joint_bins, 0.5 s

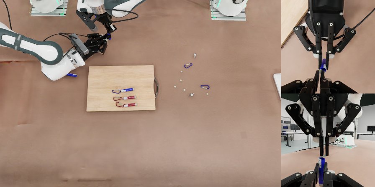R joints -47 78 58 -131 14 127 -132, 256 -145 89, -64 77 0, 77 64 0, 13. L joints -46 45 -32 -79 23 111 -32, 251 -132 129, -4 8 -100, -77 -63 -2, 7. Camera 872 23 1030, -32 0 -95, -1 100 0

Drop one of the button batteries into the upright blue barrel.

128 128 127 128 128 128 128 0 127 128 129 128 129 129 126 0
